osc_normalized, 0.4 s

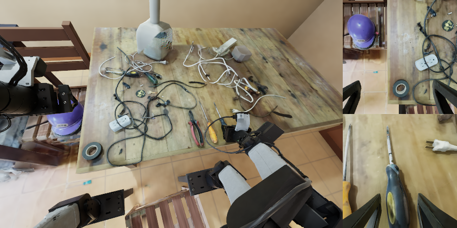R 198 -378 34, 70 -14 -70, -16 -99 3, 50. L 289 248 243, 46 0 -89, 0 -100 0, 98. Camera 49 1 566, 43 -19 -88, -21 -97 11

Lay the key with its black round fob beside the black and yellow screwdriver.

[-0.004, 0.005, -0.002, 0.010, -0.002, 0.005, -0.04, 0.000, 0.000, 0.000, 0.000, 0.000, 0.000, -1.00]
